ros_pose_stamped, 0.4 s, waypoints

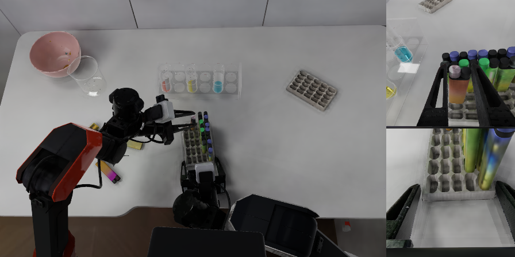R 277 10 14, 92 14 -36, 14 -99 -2, 78. L 367 33 93, 22 -95 -23, -97 -18 -17, 22. Camera 8 -15 868, 40 5 -92, 3 -100 -4
right_pose: {position: {x: 0.2771, y: 0.0101, z: 0.0141}, orientation: {x: -0.823, y: -0.053, z: -0.563, w: 0.048}}
right_gripper: {position: 0.0775}
left_pose: {position: {x: 0.3671, y: 0.0327, z: 0.0925}, orientation: {x: 0.570, y: -0.541, z: 0.517, w: 0.340}}
left_gripper: {position: 0.0219}

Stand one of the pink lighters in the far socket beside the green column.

right_pose: {position: {x: 0.2770, y: 0.0099, z: 0.0143}, orientation: {x: -0.823, y: -0.053, z: -0.563, w: 0.048}}
right_gripper: {position: 0.0660}
left_pose: {position: {x: 0.3701, y: 0.0255, z: 0.0824}, orientation: {x: 0.570, y: -0.552, z: 0.511, w: 0.331}}
left_gripper: {position: 0.0000}
